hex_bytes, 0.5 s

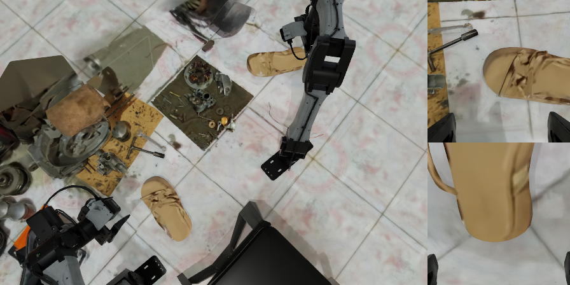R 326 933 626, 1 100 -1, -20 1 98, 98. L -276 868 41, 49 69 54, 72 3 -69, 70. Camera 1036, 0 96 27, 100 0 0

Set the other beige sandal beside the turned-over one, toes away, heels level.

80080080080080080000080F7DB78F8258C97B54A0
